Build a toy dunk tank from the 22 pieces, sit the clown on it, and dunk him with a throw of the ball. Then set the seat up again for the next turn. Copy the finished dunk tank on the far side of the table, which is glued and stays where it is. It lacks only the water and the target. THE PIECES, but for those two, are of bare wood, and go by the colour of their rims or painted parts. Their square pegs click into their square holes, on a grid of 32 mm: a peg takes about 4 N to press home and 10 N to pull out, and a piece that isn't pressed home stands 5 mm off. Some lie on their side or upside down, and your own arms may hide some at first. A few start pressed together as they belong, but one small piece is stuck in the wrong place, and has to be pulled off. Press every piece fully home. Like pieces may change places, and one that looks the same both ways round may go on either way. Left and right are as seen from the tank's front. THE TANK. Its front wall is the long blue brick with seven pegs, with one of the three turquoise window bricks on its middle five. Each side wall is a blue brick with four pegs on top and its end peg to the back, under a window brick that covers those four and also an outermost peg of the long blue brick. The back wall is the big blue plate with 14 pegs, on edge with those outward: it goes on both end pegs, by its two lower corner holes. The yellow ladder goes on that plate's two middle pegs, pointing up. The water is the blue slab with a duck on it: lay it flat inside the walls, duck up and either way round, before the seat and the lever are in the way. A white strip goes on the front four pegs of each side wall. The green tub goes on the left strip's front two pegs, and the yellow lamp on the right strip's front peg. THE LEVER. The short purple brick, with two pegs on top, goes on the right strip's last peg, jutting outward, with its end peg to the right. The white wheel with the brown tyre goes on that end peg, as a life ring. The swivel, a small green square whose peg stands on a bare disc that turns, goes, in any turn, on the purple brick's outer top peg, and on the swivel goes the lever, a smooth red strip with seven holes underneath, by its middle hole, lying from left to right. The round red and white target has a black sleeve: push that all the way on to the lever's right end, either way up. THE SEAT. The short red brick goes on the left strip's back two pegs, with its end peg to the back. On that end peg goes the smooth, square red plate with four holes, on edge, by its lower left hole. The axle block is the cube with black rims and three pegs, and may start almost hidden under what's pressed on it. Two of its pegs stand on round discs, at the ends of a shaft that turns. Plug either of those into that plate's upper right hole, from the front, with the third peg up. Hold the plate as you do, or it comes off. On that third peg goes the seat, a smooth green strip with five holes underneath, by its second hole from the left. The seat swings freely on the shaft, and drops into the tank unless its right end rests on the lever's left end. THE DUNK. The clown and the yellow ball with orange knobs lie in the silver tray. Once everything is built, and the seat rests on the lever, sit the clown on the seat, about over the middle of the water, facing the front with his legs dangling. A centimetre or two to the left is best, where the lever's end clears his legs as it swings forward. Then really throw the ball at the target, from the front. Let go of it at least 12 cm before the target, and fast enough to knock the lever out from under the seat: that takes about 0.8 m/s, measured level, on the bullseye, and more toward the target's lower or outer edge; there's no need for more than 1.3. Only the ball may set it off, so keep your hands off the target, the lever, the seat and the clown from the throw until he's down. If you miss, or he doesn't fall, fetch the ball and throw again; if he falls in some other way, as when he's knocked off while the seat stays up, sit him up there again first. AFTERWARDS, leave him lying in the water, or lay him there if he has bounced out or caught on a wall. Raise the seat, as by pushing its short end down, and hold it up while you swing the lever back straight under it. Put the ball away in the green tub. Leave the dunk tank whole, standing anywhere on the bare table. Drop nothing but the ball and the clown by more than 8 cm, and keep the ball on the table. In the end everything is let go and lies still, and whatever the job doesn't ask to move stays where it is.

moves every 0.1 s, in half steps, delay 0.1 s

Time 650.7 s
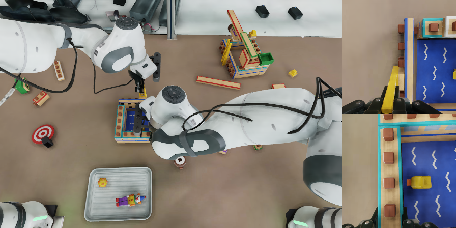C563 R481716330474596502500498600032e578585277 L470700378500600498501498400010e394580302

R506516505 L490504475
R506516505 L495504478
R506516505 L502504477
R506516505 L504504478
R506516505 L507504477
R506516505 L498504477
R506516505 L491504478
R506516505 L489504477
R506516505 L486504478
R506516505 L484504477
R506516505 L491504478
R506516505 L495504478
R506516505 L500504478
R506516505 L497502474
R506516505 L495502473501500503491
R506516505 L495502473
R506516505 L495502473
R506516505 L495502473
R506516505 L495502473
R506516505 L495502473
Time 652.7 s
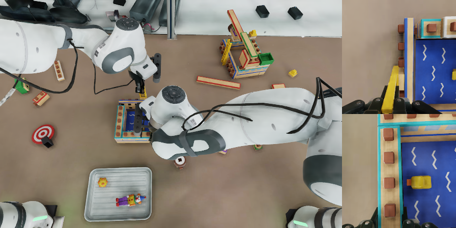C563 R481716330474596502500498600032e578585277 L470700378500600498500498400010e394580302

R506516505 L495502473
R506516505 L493502477
R506516505 L493502477
R506516505 L494502480
